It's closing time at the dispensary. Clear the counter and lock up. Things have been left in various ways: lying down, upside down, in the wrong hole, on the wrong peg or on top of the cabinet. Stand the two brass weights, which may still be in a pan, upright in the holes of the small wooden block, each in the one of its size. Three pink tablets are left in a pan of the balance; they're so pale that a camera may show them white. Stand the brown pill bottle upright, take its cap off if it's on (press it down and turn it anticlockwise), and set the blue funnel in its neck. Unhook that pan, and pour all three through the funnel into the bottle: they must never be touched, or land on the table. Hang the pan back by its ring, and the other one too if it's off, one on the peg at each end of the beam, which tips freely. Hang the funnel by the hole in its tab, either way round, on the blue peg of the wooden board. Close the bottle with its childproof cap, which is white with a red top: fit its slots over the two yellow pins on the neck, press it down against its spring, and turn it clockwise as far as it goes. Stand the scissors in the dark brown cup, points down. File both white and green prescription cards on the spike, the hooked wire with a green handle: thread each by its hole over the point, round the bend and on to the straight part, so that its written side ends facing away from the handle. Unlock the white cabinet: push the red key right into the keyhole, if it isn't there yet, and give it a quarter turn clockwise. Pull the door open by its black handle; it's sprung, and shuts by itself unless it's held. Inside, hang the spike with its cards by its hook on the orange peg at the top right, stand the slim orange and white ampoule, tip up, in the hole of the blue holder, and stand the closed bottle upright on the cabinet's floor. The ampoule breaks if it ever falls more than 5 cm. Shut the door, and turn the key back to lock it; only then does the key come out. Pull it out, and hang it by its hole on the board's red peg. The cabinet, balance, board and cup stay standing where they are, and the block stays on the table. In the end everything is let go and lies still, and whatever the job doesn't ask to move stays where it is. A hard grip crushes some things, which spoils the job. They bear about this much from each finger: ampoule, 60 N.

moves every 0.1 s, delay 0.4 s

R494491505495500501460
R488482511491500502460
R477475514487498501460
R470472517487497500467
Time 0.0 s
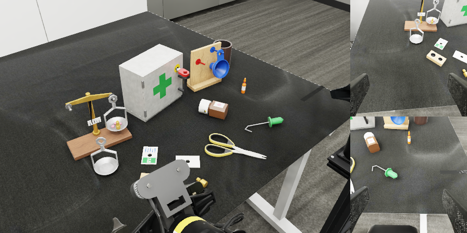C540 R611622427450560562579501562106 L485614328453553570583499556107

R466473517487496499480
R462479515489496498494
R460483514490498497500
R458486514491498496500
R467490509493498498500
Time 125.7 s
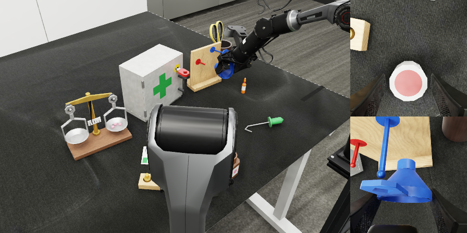C540 R542649491456584533584525549070 L508664371497596527599500511061

R509495471492504501490 L506479495
R508497468489505501490 L508476500505502495500
R507498463487507501490 L509470506509502492500
R505498460485508501490 L510468509510503492500
R505500457483510501490 L510470518514502491500
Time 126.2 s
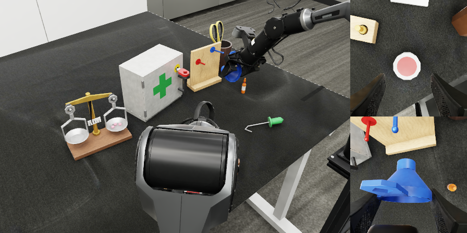C540 R546644479456585529586530542070 L509654368499596527599498512061

R507502456481510500490 L509473527517502491500
R506503466485508499490 L507480525515501493500
R506505464484509498490 L502482532517500495500
R507505460482510498490 L497482537518498496500
R506505467485508498490 L495486531515498497500
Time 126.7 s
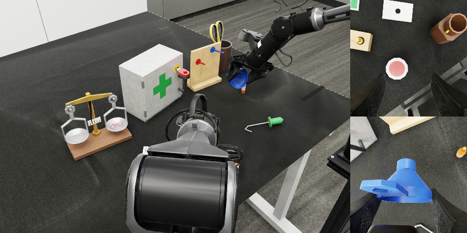C540 R548643465457588519588537528070 L513644373510591540599485508061

R507505468484508497490 L490487533515496499500
R506505468484508496490 L485487535515495500500
R506505468484508496490 L483487536515494501500
R507505466484508495490 L478487536515492502500
R508505466484508495490 L473488535514491503500
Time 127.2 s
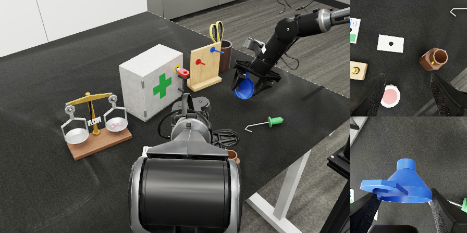C540 R549643453460591508591539513069 L513638383515582556597478505061

R508504466484509494490 L470488535513490504500
R508504466484509494490 L467489533512489506500
R508503466483509493490 L464489532512489507500
R508503466484508493490 L463490530511489507500
R508502466484509493490 L461491528510488508500
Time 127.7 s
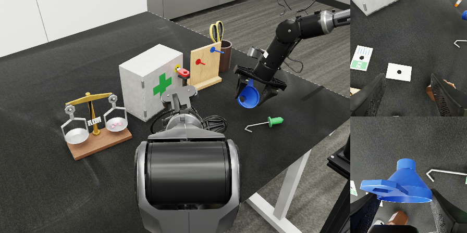C540 R551644441464593496593536497069 L505635396508570571597479510061

R508501466484509493490 L459492526509488509500
R508501466484509493490 L457492524508487509500
R506501476488506494490 L470494516506490506500
R507500475488506494490 L469495515505490507500
R506499473487507493490 L465496516505490508500
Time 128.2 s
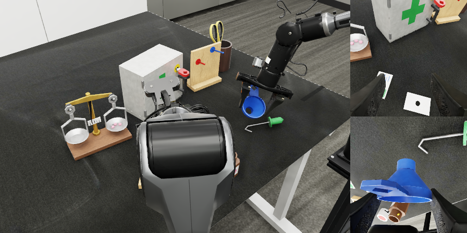C540 R553645430469593483594527480069 L491632408492560580596484522061

R507498469485509492490 L458496518505488509500
R506499476489507493490 L469496513504491507500
R506498476489507493490 L469497513504491507500
R505497473488508493490 L465498515504490507500
R505496470486509492490 L459498517504489508500
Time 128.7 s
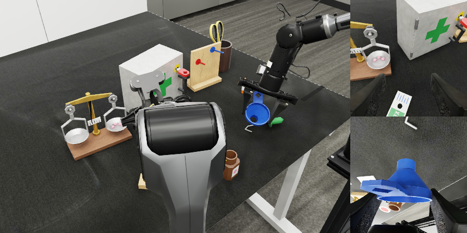C540 R554644420473592471593517466069 L476631416473552581593492536061

R504493464483511490490 L460500519503489507500
R502491461482513489490 L463502520503491506500
R502493470486510491490 L475502514502494504500
R498492473487510493490 L486501507502497503500
R495491475488509494490 L494498503501498502500
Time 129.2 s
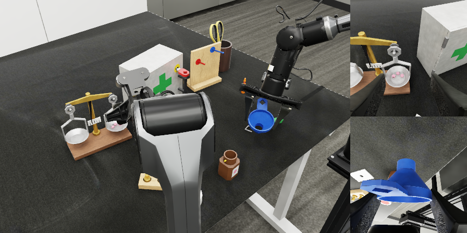C540 R555643411475589462589506455069 L462631423459546579588498547061

R494490475489509494490 L497497502
R495492481491507495490 L498496501
R493493486493506496490 L498497501
R491494490494504498490 L499498500
R490496491495504498490
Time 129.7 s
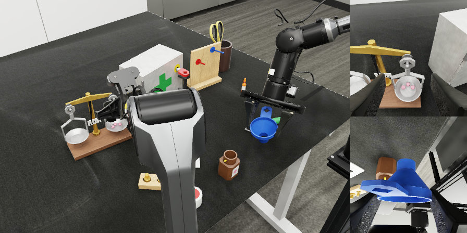C540 R554640400476585453582492443069 L456632426454544577586500551061

R489497492496503498490
R489498493496503498490
R490498494496503499490
R490498494496503499490
R492499495497503498490
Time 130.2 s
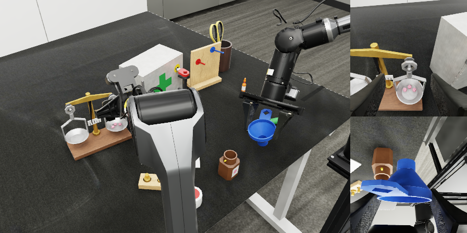C540 R551638397474583450579488439069 L455631426453543577585501552061

R494499496497502498490
R497500497497501498490
R498501497497501498490
R498501497498501498490
R498501497498501498490
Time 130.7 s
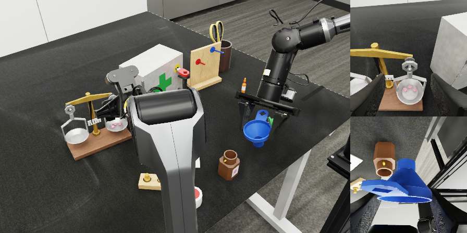C540 R548637396473582450577488437069 L455631426452543577585501552061

R499500498
hold
hold
hold
hold
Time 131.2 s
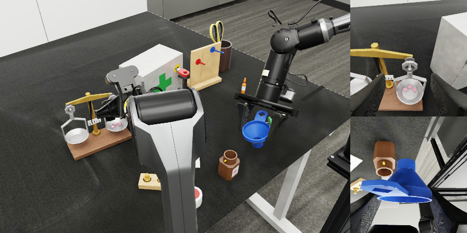C540 R547637395473582449576486437069 L455631426452543577585501552061

hold
hold
hold
hold
hold
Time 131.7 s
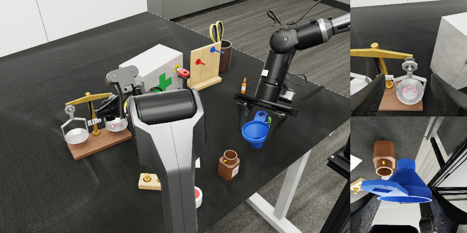C540 R547637395473582449576485437069 L455631426452543577585501552061

R495503499500498497490
R491507497501497494490
R485508496501497494490
R482508497502497494490
R479507498502498495490
R478507498502498495490
R477507498502499496490
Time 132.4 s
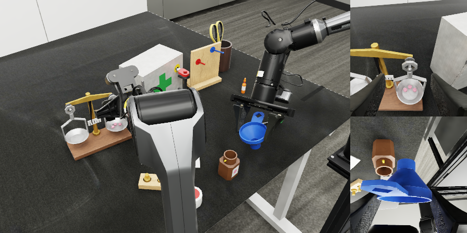C540 R544638394478582448576481438069 L455631426452543577585501552061

R477507497502499496490
R482507499502499498490
R488507500
R493508502502499500490
R494508502502500502490
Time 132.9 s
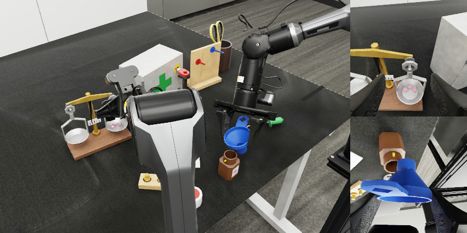C540 R534641393484584448576477439069 L455631426452543577585501552061

R494506502502500502490
R494504502502500502490
R495503501
R493501501
R495498501501500505490
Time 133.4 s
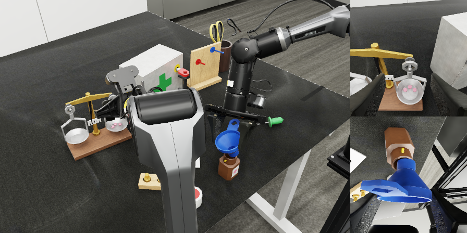C540 R530643392484584448575476439069 L455631426452543577585501552061

R498495501499500508490
R501496502499500510490
R502497503499501511490
R502498503500501511490
R502499504500501512490
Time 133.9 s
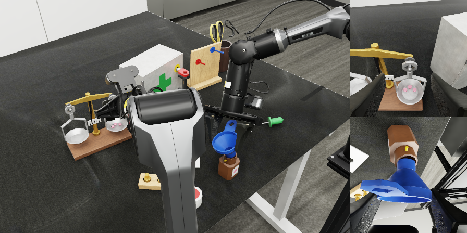C540 R529644392483584449576477439069 L455631426452543577585501552061

R502498504500501512490
R502499504500500512490
R503499503500500511490
R503499503500500511490
R504499504500501511490
